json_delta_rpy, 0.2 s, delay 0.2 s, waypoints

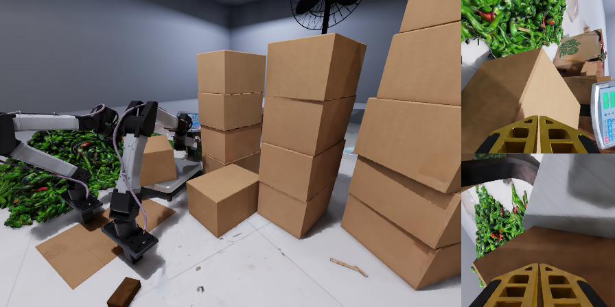R 476 56 246, 42 59 -69, -57 -43 -70, 0. L 277 275 321, 72 49 -49, 58 -2 82, 0. Camera -238 -755 615, 78 50 -36, 54 -84 0

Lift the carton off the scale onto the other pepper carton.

{"right": {"position": {"x": 49.6, "y": 71.4, "z": -56.2}, "rotation": {"roll": -3.7, "pitch": -4.3, "yaw": 6.1}}, "left": {"position": {"x": -4.1, "y": 45.1, "z": -101.7}, "rotation": {"roll": -17.4, "pitch": -8.8, "yaw": 23.2}}}
